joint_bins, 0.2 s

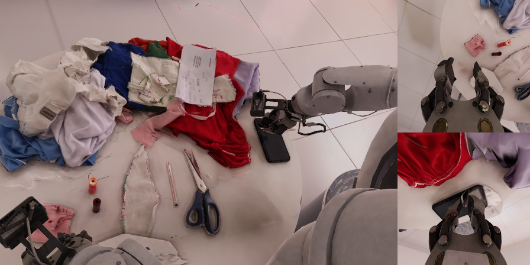R joints -40 -43 4 -90 -41 4 49, 356 -196 41, 19 13 -97, 79 -61 7, 14. L joints 149 -38 -108 -124 19 35 -14, 222 463 168, 52 24 -82, 42 -91 0, 41. Camera 62 462 822, 36 -46 -81, -44 -85 28

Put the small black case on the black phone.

124 136 126 122 126 130 123 0 128 128 128 128 128 128 128 89
